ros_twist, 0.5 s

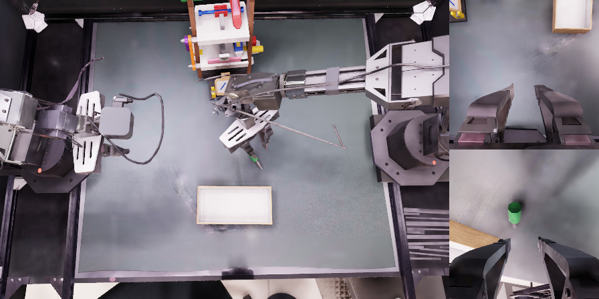R -6 -64 56, -38 -28 -88, 61 -79 -2, 30. L -12 238 195, 0 -37 -93, -100 0 0, 25. Camera -160 30 802, 21 0 -98, -2 -100 0

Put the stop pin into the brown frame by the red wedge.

right_twist: {linear: {x: 0.004, y: 0.011, z: -0.008}, angular: {x: -0.04, y: 0.02, z: -0.07}}
right_gripper: {position: 0.029}
left_twist: {linear: {x: 0.000, y: 0.001, z: 0.000}, angular: {x: 0.00, y: 0.00, z: -0.01}}
left_gripper: {position: 0.027}
